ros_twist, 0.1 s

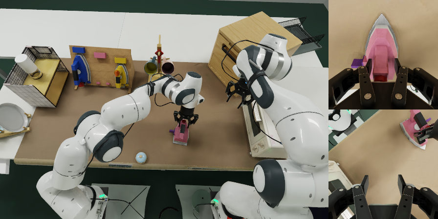R 440 -361 275, -29 19 -94, 62 78 -4, 58. L 402 -134 66, -35 5 -94, -15 -99 0, 49. Camera -28 -24 1046, 48 1 -88, 3 -100 1

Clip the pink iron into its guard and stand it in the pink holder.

right_twist: {linear: {x: 0.000, y: 0.000, z: 0.000}, angular: {x: 0.00, y: 0.00, z: 0.00}}
right_gripper: {position: 0.058}
left_twist: {linear: {x: 0.006, y: 0.000, z: 0.002}, angular: {x: 0.00, y: 0.00, z: 0.00}}
left_gripper: {position: 0.050}
